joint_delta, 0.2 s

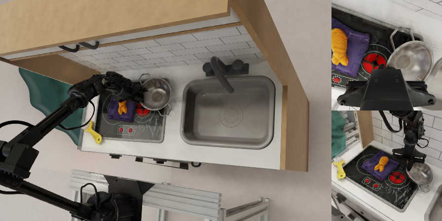R joints -2 21 24 1 46 -21, 310 -9 54, -1 0 -100, 33 -95 0, 7. Camera 152 -501 696, 16 52 -84, 10 -85 -51

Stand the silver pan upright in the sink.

R450486517499496442493
